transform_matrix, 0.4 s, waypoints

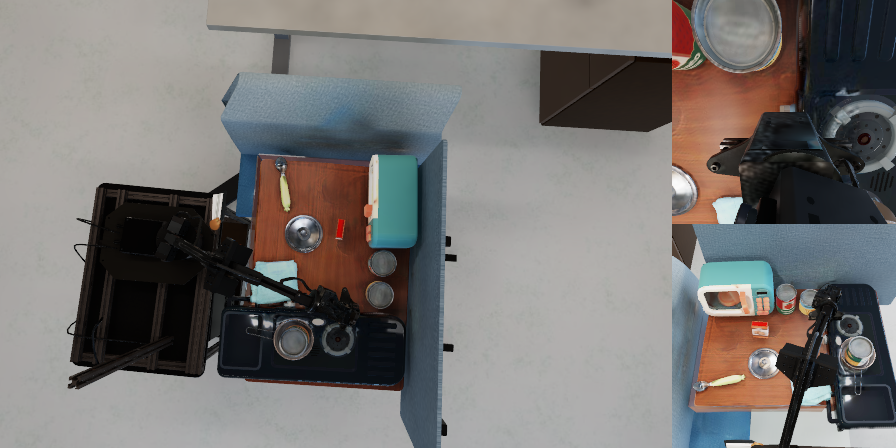R 422 -117 44, 3 0 -100, 5 -100 0, 0. Camera 388 -19 1152, -1 10 -100, 99 11 0
matrix: 0.998 0.052 0.029 0.422 0.052 -0.999 -0.001 -0.117 0.029 0.002 -1.000 0.044; gripper: 0.000

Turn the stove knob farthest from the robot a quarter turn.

matrix: 0.998 0.063 0.006 0.420 0.063 -0.998 0.011 -0.117 0.007 -0.011 -1.000 0.043
